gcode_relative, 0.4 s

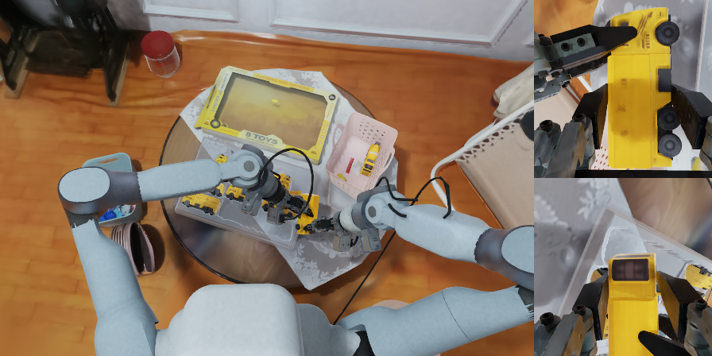R 318 -169 159, 7 53 -84, -19 84 52, 40. L 358 -151 178, -17 -58 -80, 37 71 -60, 49. Camera 65 -37 1254, 36 0 -93, -2 -100 0

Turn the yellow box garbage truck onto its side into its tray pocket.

T1 G91 G1 X-1.7 Y-12.3 Z21.0 A0.0 B0.1 C0.0 S54.1
T2 G91 G1 X0.1 Y0.3 Z-0.2 A0.0 B0.0 C0.0 S35.4
